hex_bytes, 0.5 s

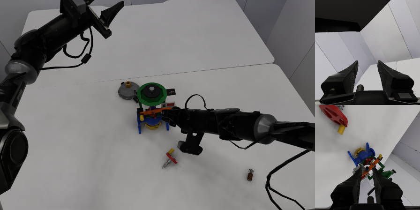R 37 559 373, -57 65 50, -79 -60 -12, 26. L -113 274 543, 74 -20 64, 64 50 -58, 50. Camera 688, 0 80 60, 100 0 0

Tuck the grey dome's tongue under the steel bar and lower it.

800800800800800800BB35428A77FD78772172B7E8
